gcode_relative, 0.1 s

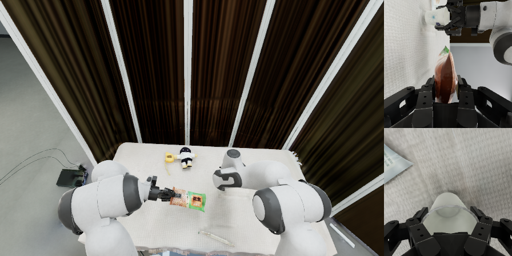R 530 -137 67, 0 -1 -100, -95 30 0, 65. L 383 141 161, 0 -98 -21, -1 -21 98, 28. Camera -45 60 1150, 70 3 -72, 6 -100 3

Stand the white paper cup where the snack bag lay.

T1 G91 G1 X0.0 Y0.0 Z0.0 A0.0 B0.0 C0.0 S65.0
T2 G91 G1 X0.0 Y0.0 Z0.0 A0.0 B0.0 C0.0 S28.2
